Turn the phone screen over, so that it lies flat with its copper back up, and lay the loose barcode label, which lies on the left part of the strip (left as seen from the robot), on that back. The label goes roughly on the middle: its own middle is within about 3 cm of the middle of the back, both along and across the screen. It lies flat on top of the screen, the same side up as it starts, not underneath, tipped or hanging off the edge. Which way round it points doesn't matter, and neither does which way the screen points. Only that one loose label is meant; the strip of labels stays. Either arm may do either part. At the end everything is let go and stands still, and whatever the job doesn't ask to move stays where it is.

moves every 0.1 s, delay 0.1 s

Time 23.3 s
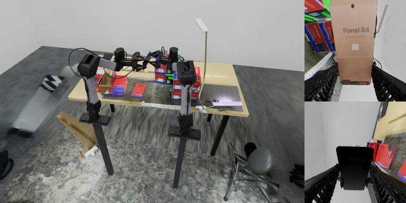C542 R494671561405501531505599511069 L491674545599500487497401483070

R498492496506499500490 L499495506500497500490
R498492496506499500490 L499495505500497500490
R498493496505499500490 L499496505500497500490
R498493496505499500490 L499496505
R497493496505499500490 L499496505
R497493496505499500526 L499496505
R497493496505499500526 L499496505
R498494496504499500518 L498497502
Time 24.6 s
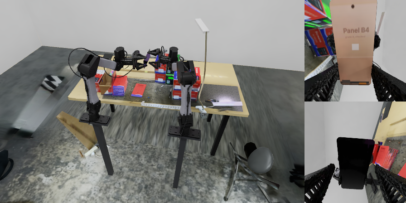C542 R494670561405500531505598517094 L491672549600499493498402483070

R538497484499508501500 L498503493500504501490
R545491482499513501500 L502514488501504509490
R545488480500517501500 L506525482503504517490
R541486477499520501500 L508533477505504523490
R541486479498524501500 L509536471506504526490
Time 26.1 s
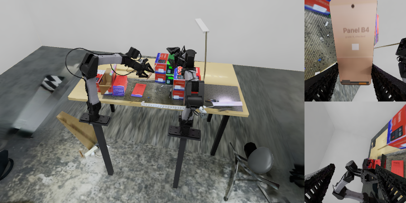C542 R528651539436494577515597520094 L500694538581559500556422471070

R515521504491509502500 L502539480501504523490
R512525508490507502500 L505541477502504526490
R512523507491506502500 L505544474502504528490
R511522506491506502500 L501547476502503530490
R511521506492506502500 L500547478502502531490
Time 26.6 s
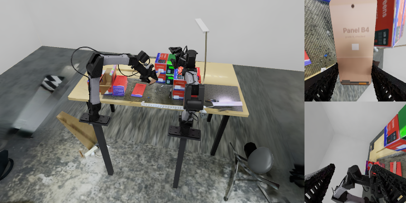C542 R531650538441495581516597518094 L505705532562578503574442467070

R510521506492505502500 L498547478501501531490
R510520505492505502500 L496547478501501532490
R510520505492505502500 L492546479501500532490
R510520505492505502500 L490546480500499533490
R510519505493505502500 L487550482499498530490
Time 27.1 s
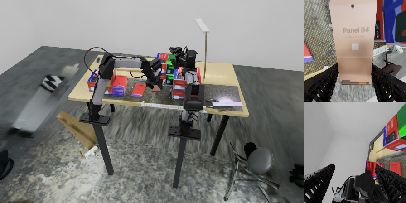C542 R531651538441495581516597517094 L511718526535593510588471461070

R510519505493505502500 L485554483498498527490
R508517505493504502500 L483555484498499523490
R507514504494504502500 L483542487497499518490
R506513504495504502500 L485535489497500514490
R506512504495504502500 L487529490496500511490
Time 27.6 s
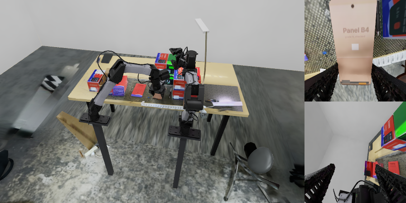C542 R532652539443497582516598515094 L512733524513598514592493462070

R506512503495503502500 L488529490496500510490
R505512503495503502500 L489530489495500509490
R505512503495503502500 L489529489495501507490
R505512503495503502500 L490526489495501506490
R505512503495503502500 L490523489495501506490
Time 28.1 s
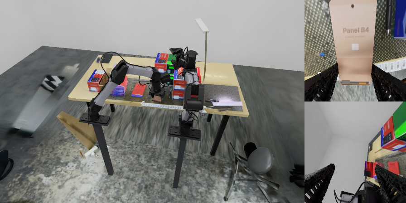C542 R532652539443497582516598515094 L512739524508598515593498463070

R505512503495503502500 L489526488495501506490
R504511502496502502500 L488529488495501507490
R503507501497501501500 L487530488495501507490
R502504501 L487531487495501507490
R502501500 L487528487495501507490
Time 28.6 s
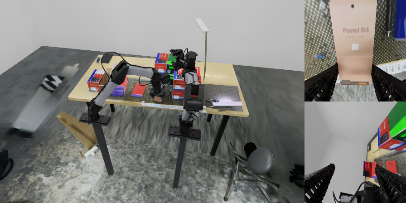C542 R533655539445499583516598511094 L512740524509598516593498463070

L487525487494501506490
L488523487494501506490
L487522487494501506490
L487521487494501506490
L487521487494501506490
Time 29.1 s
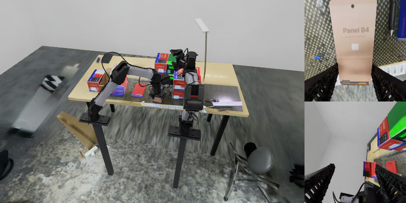C542 R533656539445500584516598511094 L512742524509598516593498463070

L487521487494501507490
L487521487494501507490
L486521487494501507490
L486520487494501506490
L487520487494501506490
L487520487494501506490
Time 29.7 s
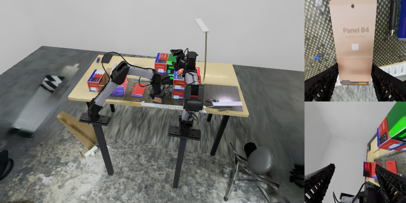C542 R533656539445500584516598511094 L512742524509598516593498463070

L487519487494501506490
L487519487494501506490
L487519487494501506490
L487519487494501506490
L487519487494501506490
L489517488495501506490
L493513490495501504490
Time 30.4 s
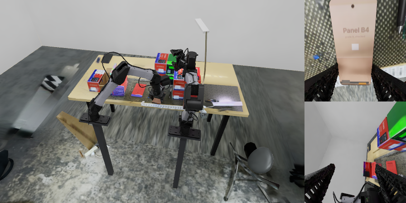C542 R533656539445500584516598510094 L511744524507599515593499463070

L493512491496501504490
L494512491496501503490
L494506491496501504506
L493500491496501504500
L494500491496501503514
L494500491496501503500
L494500492496501503496
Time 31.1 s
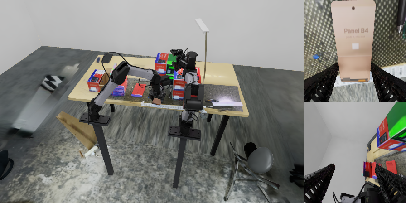C542 R533656539445500584516598510094 L511744523507599515593499463078

L493500493496500504493
L493500493496500503495
L494500493496500503500
L494500493496500503500
L494500493496501503500
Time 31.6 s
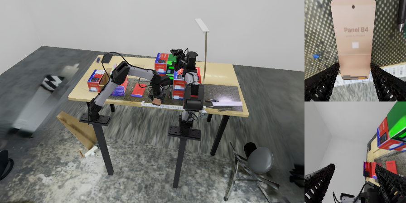C542 R533656539445500584516598510094 L511744523506599515593500463073

L494500493496501503500
L494498493496501503504
L494496493496501503500
L494483493496501503508
L495470494496501502506
L489452494496502502500
L481441494495504502500
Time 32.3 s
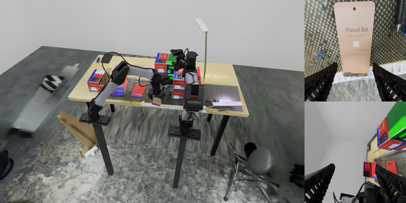C542 R533656539445500584516598510094 L510741523505599515593501463082

L464452493493507504495
L454461494492511503495
L448474495492513503493
L455485496493511503493
L464490496493511502493
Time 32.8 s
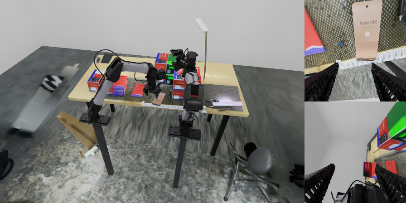C542 R533656539445500584516598510094 L498732522501600510590503457075

L473490495494510500493
L476488496494510498493
L481485499495508496493
L487484500496507495493
L490485499497506495493
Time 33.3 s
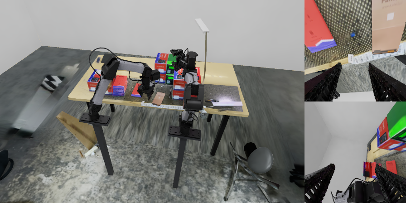C542 R533656539445500584516598510094 L487733521495600503586506449062

L491486498497506495493
L491487498497505496493
L492486499497505495494
L492486499498505495500
L493486498498504495500
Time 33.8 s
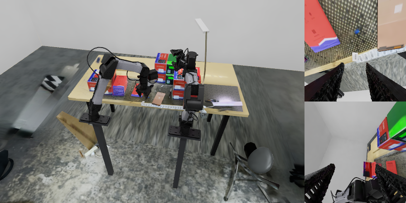C542 R533656539445500584516598510094 L483734521495600502583505445051

L497485499498503495500
L500485499498502495500
L500486499498502495500
L500486499499502495500
L500486499499501495500
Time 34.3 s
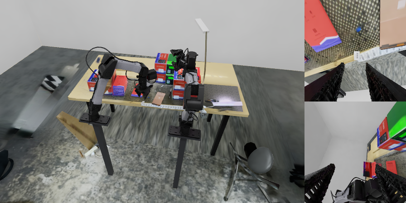C542 R533656539445500584516598510094 L482733521495600501582505444051

L500486499499501496500
L500486499498501496500
L500486499498501496500
L500486499498501496500
L500486499499501496500
L500486499499501496500
L500486499499501496500
L499487499499501496500
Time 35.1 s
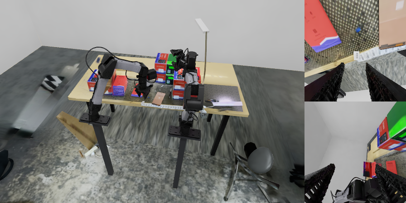C542 R533656539445500584516598510094 L482733521496600501582504443051

L499488499499501497500
L499489499499501497500
L499489499499501497500
L499489498499501497500
L499489498499501497500
L499489499499501497500
L499490499499501497500
L499490498499501497500
L499490499499501497500
L499490499499501497500
L499490499499501497500
L499490499499501497500
L499504496498500497495
L499520494498499497495
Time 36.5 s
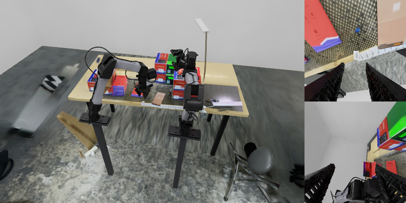C542 R533656539445500584516598510094 L482732521498600501582502443050

L500533493499498498495
L504531495499498498500
L508526498500498497500
L509525500500497497500
L505527498
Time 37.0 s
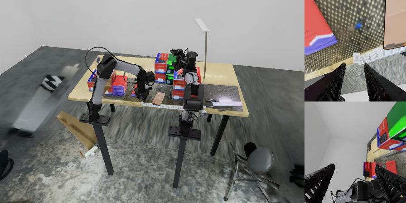C542 R533656539445500584516598510094 L481739520500600500582500443044

L503528498
L502527498
L502526498498498502500
L501524497498498502500
L500523497498498502500
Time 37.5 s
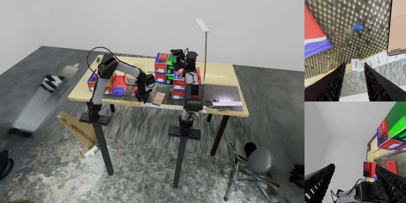C542 R533656539445500584516598510094 L482744520502600501583499444044

L499526496498498502500
L499528496498498502500
L499529496498498502500
L499529496498498502500
L499529497498498502500
L499529496498498502500
L499528496498498502500
L499529496498498502495
L499528496498498503495
L500528496498498502493
L501528496497498502493
L501528495497499502493
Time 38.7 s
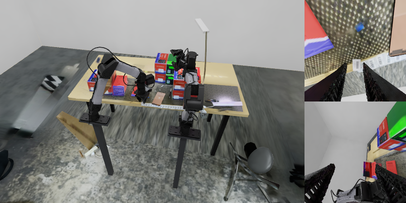C542 R533656539445500584516598510094 L481744521501600502583500444037

L501528495497499502493
L501528494496499502493
L501528493496499502493
L501527494496499502493
L501527493496499502493
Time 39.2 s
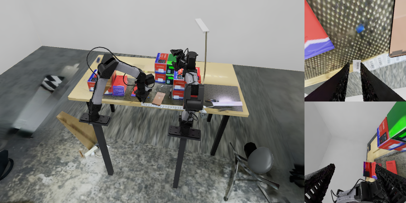C542 R533656539445500584516598510094 L482744521502600503583500444025

L501527493496499502493
L500527493496499502493
L500527493496499502493
L500527492496499503493
L500527492496499503494
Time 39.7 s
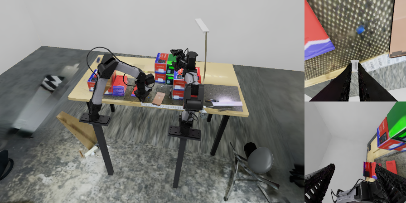C542 R533656539445500584516598510094 L482744521502600503583500445015

L500527492496499503495
L500527492496499503495
L500527492496499503506
L500527492495499503500
L500527492496499503500
L500527492496499503500
L500527492496499503500
L500527492496499503500
L500527492496499503500
L500527492496499503500
L500504492496499503500
L500481492496499503500
L507462495496499501500
L513445499
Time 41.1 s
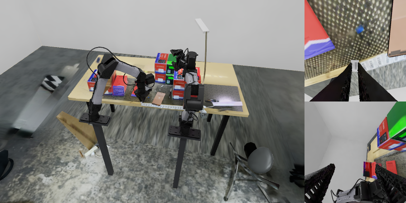C542 R533656539445500584516598510094 L482742521502600502583499445015

L523457503499499498500
L527476504500499498500
L530497504499499499500
L521510500498499502500
L524515502498499502500
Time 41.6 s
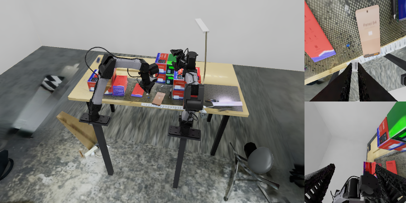C542 R533656539445500584516598510094 L495727527512599506583493444015

L529514504499499500500
L541511510500499497500
L531511505
L528520504500499498500
L526526503499499498500
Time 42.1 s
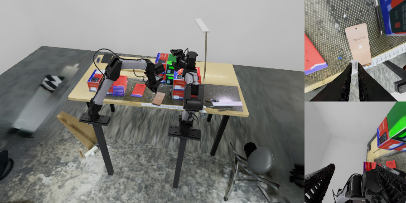C542 R533656539445500584516598510094 L506728531516598508582491444015

L530528505500499498500
L530525505500499497500
L523524502501499497500
L516523499
L513522498
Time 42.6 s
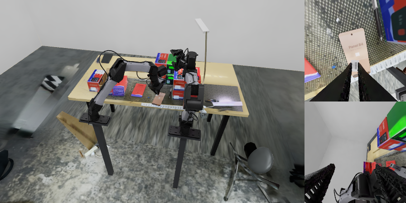C542 R533656539445500584516598510094 L512734533518598508582490444015

L509526497
L507528496
L506529496
L505530496
L504530495
